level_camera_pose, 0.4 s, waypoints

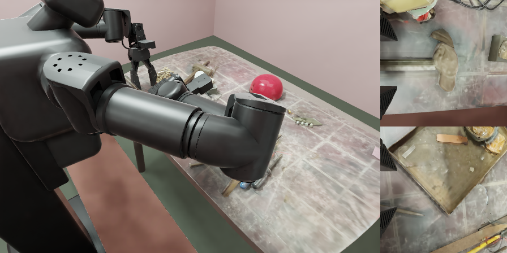R 25 617 587, 33 93 15, 49 -3 -87, 49. L -203 638 949, 14 94 -32, -81 -8 -58, 61. Camera 707, 0 68 73, 100 0 0
R506654397533593515549497413049 L449659487514594468419492442061

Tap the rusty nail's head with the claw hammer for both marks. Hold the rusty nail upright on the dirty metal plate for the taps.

R510661387536592511528500404044 L449659487514594468419492442060
